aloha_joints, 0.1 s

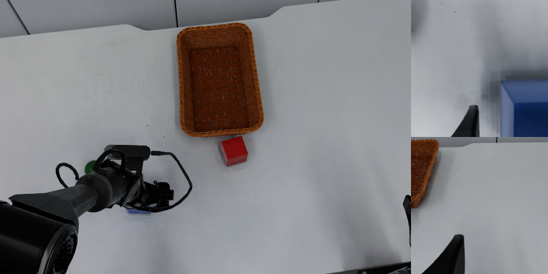R joints 2 -1 -30 -6 63 2, 112 -315 294, 89 -2 -46, -2 -100 0, 100. L joints -28 105 -40 13 18 -28, 262 173 34, 16 -2 -99, -18 -98 0, 86. Camera 0 68 923, 39 -6 -92, -15 -99 0
[-0.497, 1.833, -0.703, 0.231, 0.314, -0.491, 0.86, 0.041, -0.024, -0.526, -0.097, 1.098, 0.034, 1.00]

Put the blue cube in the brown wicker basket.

[-0.497, 1.833, -0.703, 0.231, 0.314, -0.491, 0.82, 0.041, -0.024, -0.526, -0.097, 1.098, 0.034, 1.00]
